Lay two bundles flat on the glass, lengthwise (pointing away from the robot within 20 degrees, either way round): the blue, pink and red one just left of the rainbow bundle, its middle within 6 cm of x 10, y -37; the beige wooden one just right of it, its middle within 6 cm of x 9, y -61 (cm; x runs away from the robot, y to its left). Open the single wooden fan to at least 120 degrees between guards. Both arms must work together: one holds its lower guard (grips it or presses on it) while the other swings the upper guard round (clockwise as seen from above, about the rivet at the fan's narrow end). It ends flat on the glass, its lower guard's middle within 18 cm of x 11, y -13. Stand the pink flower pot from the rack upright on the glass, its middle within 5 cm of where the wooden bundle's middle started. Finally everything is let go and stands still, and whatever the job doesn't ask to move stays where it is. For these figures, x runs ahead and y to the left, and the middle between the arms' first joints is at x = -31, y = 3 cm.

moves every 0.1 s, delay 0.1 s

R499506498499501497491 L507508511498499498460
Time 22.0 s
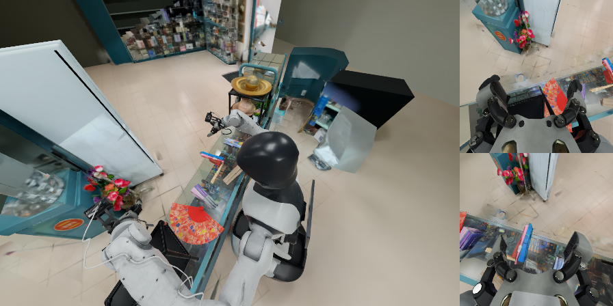C553 R453691447418557509511502599121e566703439 L385658292437558551563499578121e488635214

R498513495498502494491 L515516521496499496460
R496516493498502492494 L520520528495500495460
R497511495499501495500e501488504 L513512518497500497460
R497510495499501496500e503485505 L513512518497500497460
R500513498499502493500 L515516522497499495474
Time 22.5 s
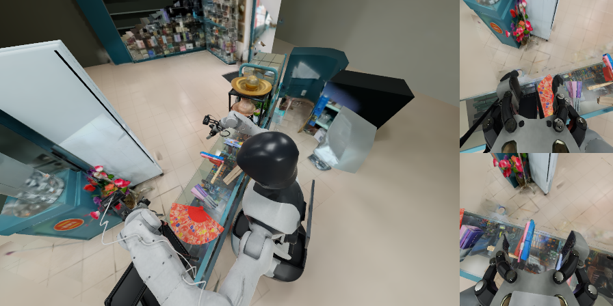C553 R452696444424564509514503599113e564701439 L391665300439564547561499579055e487632218

R498516494498501492500 L519520528495500495489
R497510496499501495500 L513513518496500497500
R497510496499501495500e498488502 L513513518497500497500
R497513495498502494500e497485503 L515516522497498495500
R498515497499503492500 L520520528495499495500
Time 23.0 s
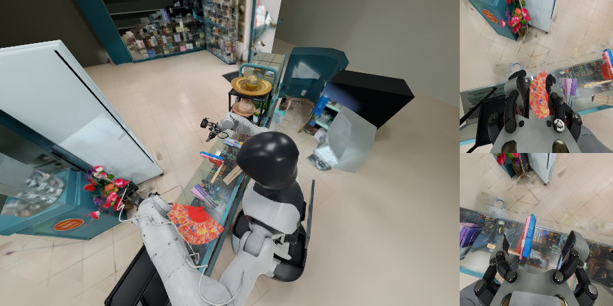C553 R451703442432572509517503599113e562697439 L398672311444571542559499581036e486628224

R499510497499502495500 L513513518497500497500
R497510495499501495500 L513514517497500497500
R497513495498501493500e494488501 L516517521497499495500
R496516493498501493500e493485501 L521520527496500494500
R499509499500502496500 L513514516498500496500
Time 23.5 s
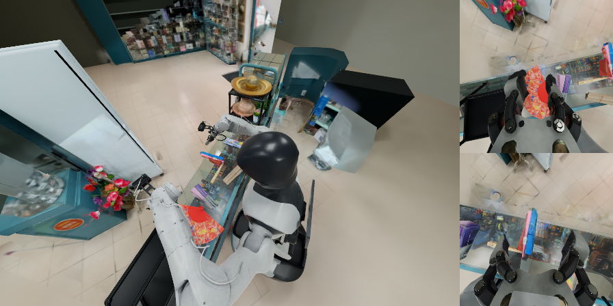C553 R450709439441580509520504598113e558693439 L406680322449578537557499582036e483625233

R499510497499502495500 L514514515498500496500
R497513494498502493500 L517518519498499495500
R496516493498502492500e489487499 L522522524498500494500
R497510496499501495500e496484501 L514515515499500496500
R498508498500501495500 L515516513499500496500
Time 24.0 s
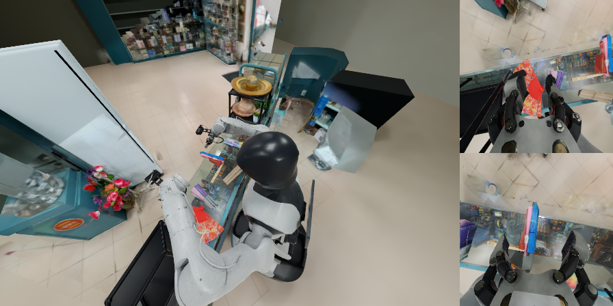C553 R450716437450586509523504597113e554689439 L414689331456583534556496583036e480624242

R498512497499502494500 L519519516499499494500
R497516494498502493500 L524524520499500493500
R498511496499502495500e493488499 L515515514500500496500
R498510495499502495500e493484499 L516516512500500495500
R499512497499502493500 L519520515500500493500
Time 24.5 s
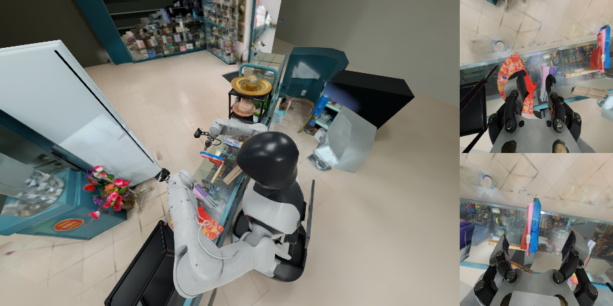C553 R449722435459591508526503596113e549685438 L422697338463587533554491583036e477625247

R497515495498502492500 L524525518499500493500
R498510496499501495500 L515516512500500496500
R498510496499501495500e491488497 L516516512500500495500
R498513495499502493500e488485495 L520520515500499493500
R497515496500502492500 L524524518500500493500
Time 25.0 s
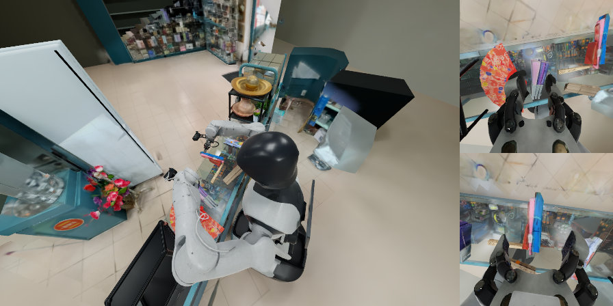C553 R448728433470595507529503596113e544681436 L431707345473590533552485584036e474628253

R497509497499501496500 L514515512500500496500
R498510496498502495500 L515516512500500495500
R498514495498502493500e486489492 L520519516500499493500
R498518493498502492500e483487490 L523524518500500492500
R499509500501501495500 L514515512500500496500
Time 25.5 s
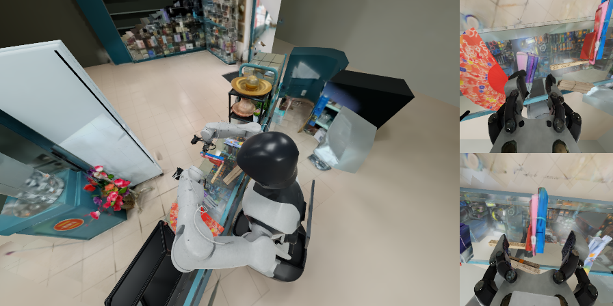C553 R447735430481598504533502595113e537678432 L441717353483593533549479584036e470632259

R499503500 L515515512500499495500
R499500500 L520519516500499494500
Re500488499 L523524518500500493500e496509521
Re500486499 L515516512500500495500e499504515
R500498503 L513516510500500496500
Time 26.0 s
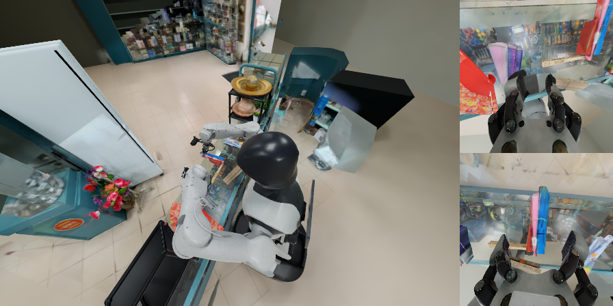C553 R447736430484599505533501594113e535675430 L451726361492594533546474585036e467636267

R500500499 L517520514500499494500
R500501498 L522523517500500492500
Re500487498 L515515513500500495500
Re500485498 L512512510500499496500
R501499503 L512511510501499496500
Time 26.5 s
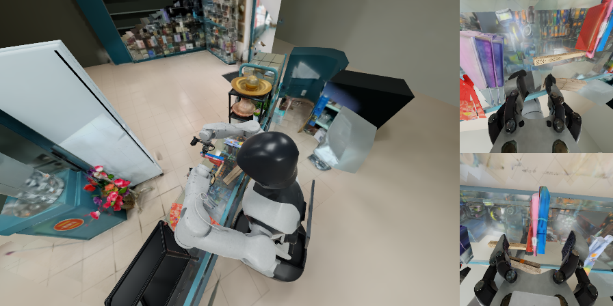C553 R447736429484599505533501594113e535672430 L458735367501594533543470585036e466641274

L511512509500500497500
L509509508500500497500e502503510
L508507507
Re500487497 L503506504500500499500
Re499486497 L503506503
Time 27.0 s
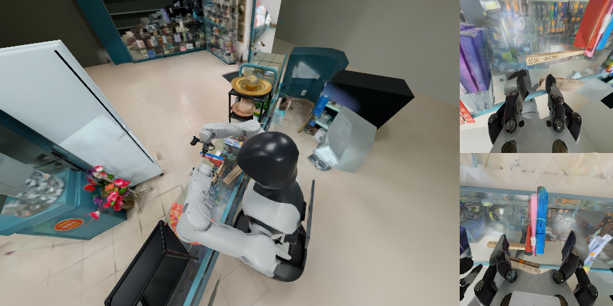C553 R447736430484599505533501594113e535670430 L463739371506594534541467585036e465644278

R500498502 L504506503500499498500
L505506504
L504505504500500498500
L503502503
L501500502
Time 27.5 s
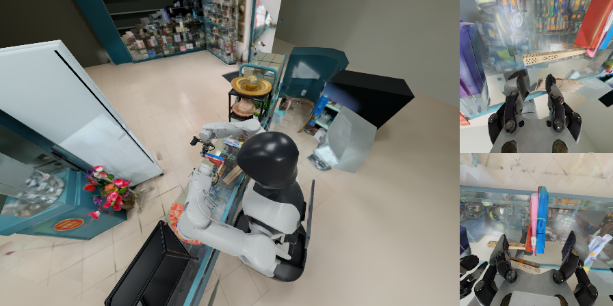C553 R447736430484599505533500594113e535667429 L465742372508594533539466586036e465646280

Re500492498
Re500493498
R500499503
hold
hold
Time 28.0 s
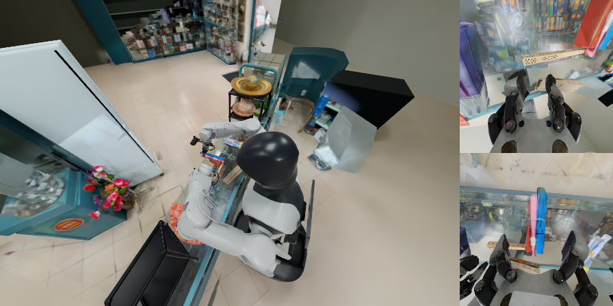C553 R446736430483598506533500594113e535666428 L465742372509594534539466585036e465646280

hold
hold
hold
hold
R500515500
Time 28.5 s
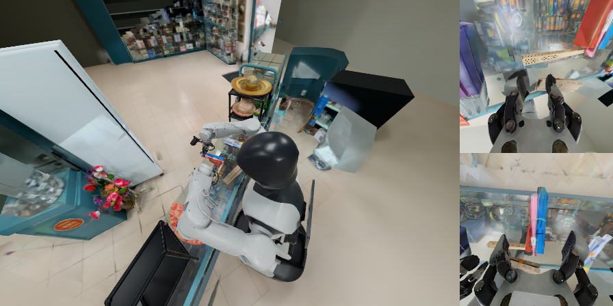C553 R447736430484599505533500594113e535666428 L465742372509594534539466585036e465646280

R499530500
R502536499
R503524499
R501518500
R500518500
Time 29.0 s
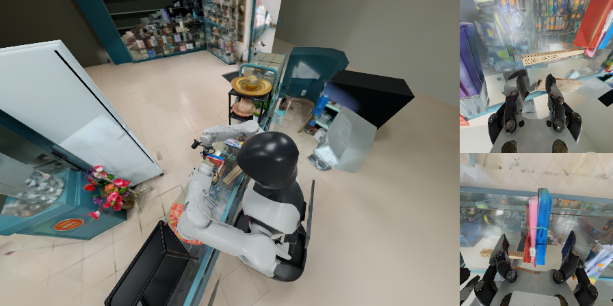C553 R446747430483598505533500594113e534670429 L465742372509594534539466585036e465646280

R501518500
R501515500
R500512500
R501510499
R501509499
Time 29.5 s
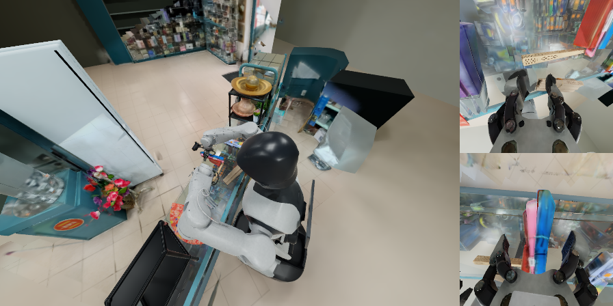C553 R446754430483598505533500594113e533674429 L465742372509594534539466585036e465646280

R501509500
R501509500499501500500
R500508500
R500505500
hold
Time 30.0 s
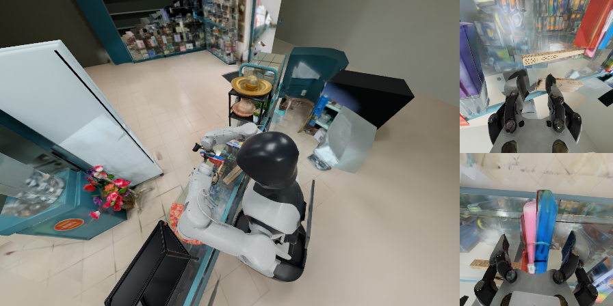C553 R446757430483598505534501594112e532675429 L465742372509594534539466585036e465646280

hold
hold
R500500499500500500460
R500500499500500500460
R500500500500500500460
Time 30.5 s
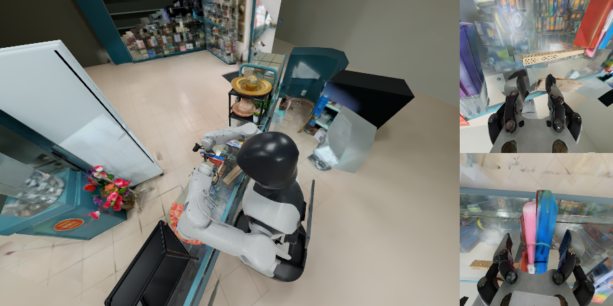C553 R446758430483598505534501594091e532676428 L465742372509594534539466585036e465646280

R500500500500500500460
R500500500500500500460
R500500500500500500460
R501500500500500500460
R501500500500500500460
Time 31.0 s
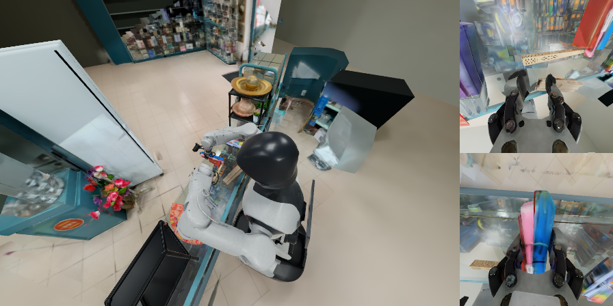C553 R446758430483598505534501594047e532676428 L465742372509594534539466585036e465646280

R501500500500500500460
hold
hold
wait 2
R501478501
R502456501
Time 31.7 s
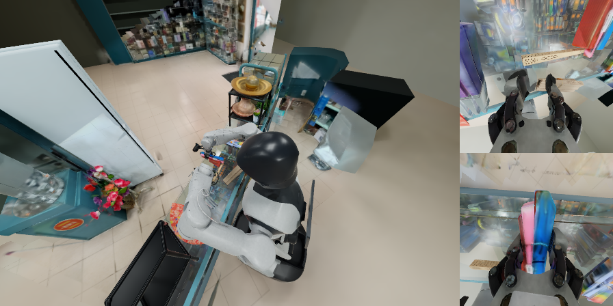C553 R446757430484599505534501594047e533675429 L465742372509594534539466585036e465646280

R507446505
R516449507
R526471510
R531489511
R535500511
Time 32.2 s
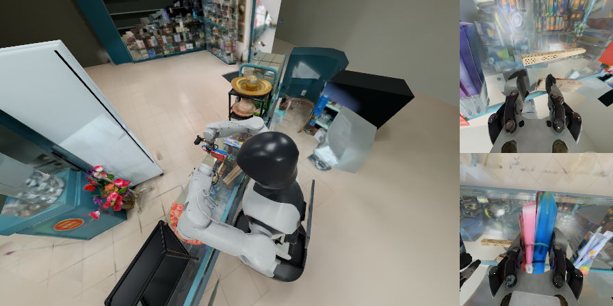C553 R455738433483598505534501594046e543666433 L465742372509594534539466585036e465646280

R534500511
R534501511
R534502511
R534501511e534498506
R534501510500501500490e534499505
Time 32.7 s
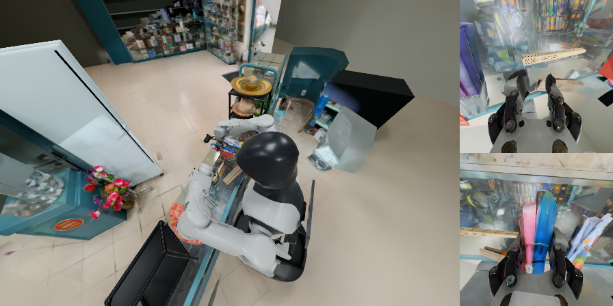C553 R472739439483599505534501594046e560667439 L465742372509594534539466585036e465646280

R534501511
R532509510
R529517509
R525519507
R514511504
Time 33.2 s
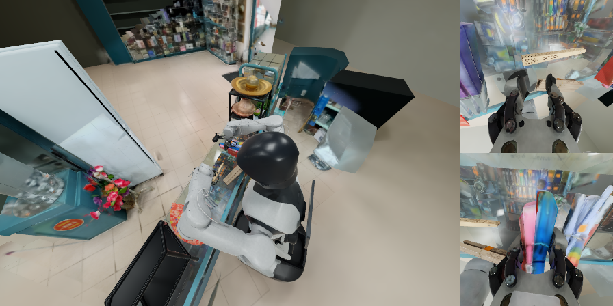C553 R488744444484599505535501594046e576670442 L465742372509594534539466585036e465646280

R505511501
R501514501
R504517500
R503515500
R502512500
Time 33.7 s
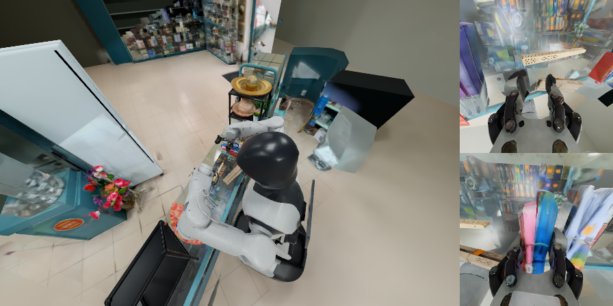C553 R491751445483598505535501594046e579673442 L465742372509594534539466585036e465646280

R502509500
R501507501
R501507501
R501508501
R501508501
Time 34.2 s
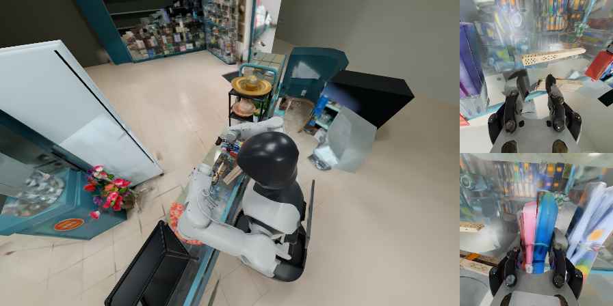C553 R492755445483598505535501594046e579674442 L465742372509594534539466585036e465646280

R501504501
hold
hold
hold
R499500501500500500524
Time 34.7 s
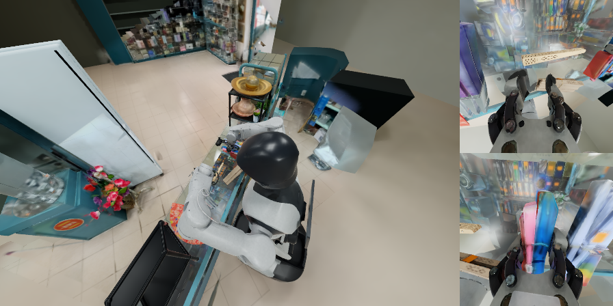C553 R492757445483599505535501594046e579675442 L465742372509594534539466585036e465646280

R499500501500500500524
R500500500500500500520
R500500500500500500505
hold
hold
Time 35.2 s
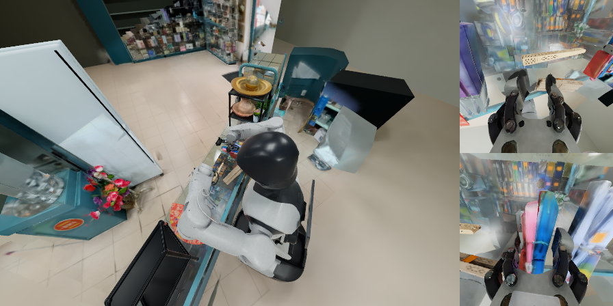C553 R492757445483598505535501594068e579674442 L465742372509594534539466585036e465646280

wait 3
R500485500
R500470500
R497462500
R495463495500497501500
R493464490499494501500
R493470489498494501500
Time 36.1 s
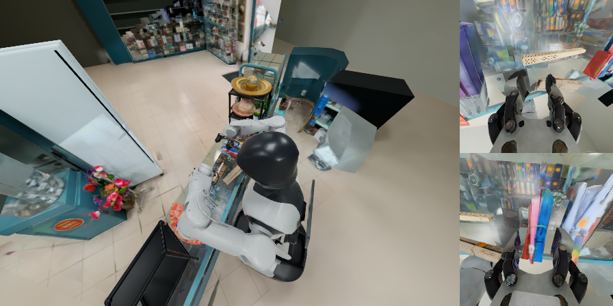C553 R492743444484599504532502595068e580672442 L465742372509594534539466585036e465646280

R490483481497490500500
R487493473496485499500
R486499469496482498500
R486502470495483498500
R486503470495483498500 L500505501
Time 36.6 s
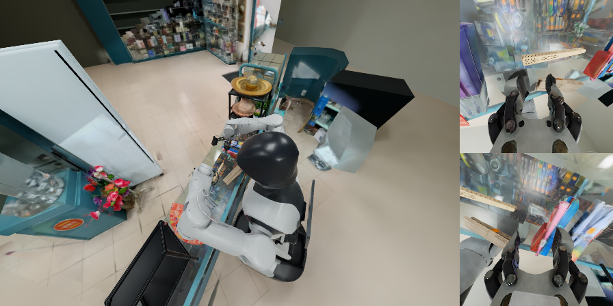C553 R487737431486599493508508599068e573668441 L465742372509594534539466585036e465646281

R486503470495483498500e476486496 L500510502
R486506469496484499500e474486494 L500513502
R487508473497487499500 L499512501
R490507477497490498500 L499509500
R492509482499495499500 L499507500
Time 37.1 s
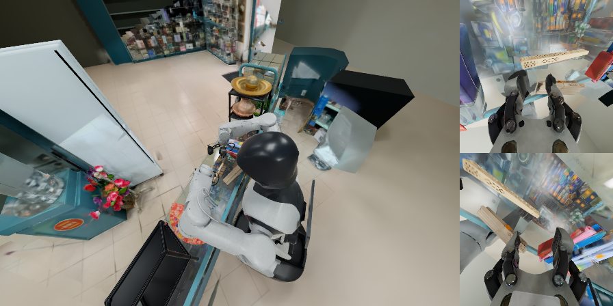C553 R481739416492598482481517597068e562663439 L466746374509594534539465585036e464649282

R492509485 L499506500500499501500
R495509486500499500500 L499506500
R496508488 L500505499
R496506491e491494496 L500505498
R497505492499499499500e492493496 L499504498
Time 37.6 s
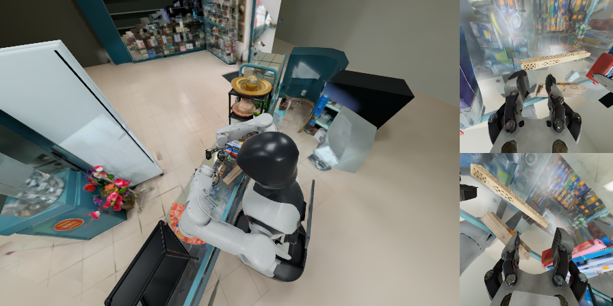C553 R477743409493598481478517596068e556663438 L466748374508594534539465585036e464650283

R498504495 L499503499
R497504496 L499503499
R498505495 L499503499
R498504495 L499503499
R499502497 L499503500
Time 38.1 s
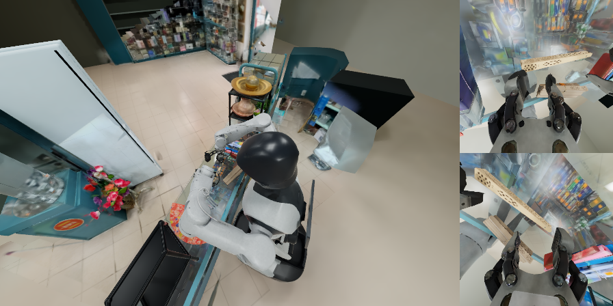C553 R476745406494598480477518596068e553661436 L466749374508594534539466585036e464651283

L499502499
L498501499
L498501499
L498501499
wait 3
R500503500500499500460 L500501500500500500464
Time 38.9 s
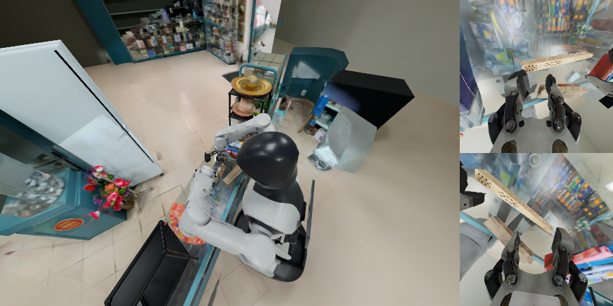C553 R476746405494598480478518596068e553662436 L466749374508594534539466585036e464651283

R501506500500499500460 L500503499500500500464
R501508501500499500460 L500504499500500500477
R502509501500500500463 L500504499
R502506501500500500475 L500502500
R503506502500500500492 L500502500
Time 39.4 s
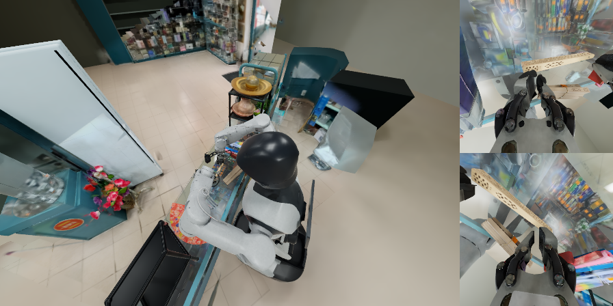C553 R476748405494598480477518596004e552663436 L465750374508594534539466585000e464651283

R503507502 L500503500
R503509502 L501504499
R503509501 L500504500
R503506501 L501502500
R502506501 L501503500
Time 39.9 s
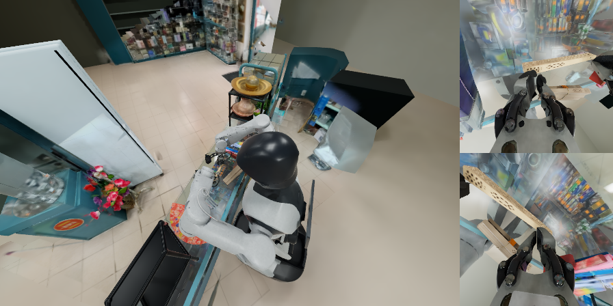C553 R476751405493598480477518596000e552664437 L465751374508594534539466585000e463652284

R501507502 L500505499
R502507502 L500505499
R501505502 L500502500
R501503501
R501503501
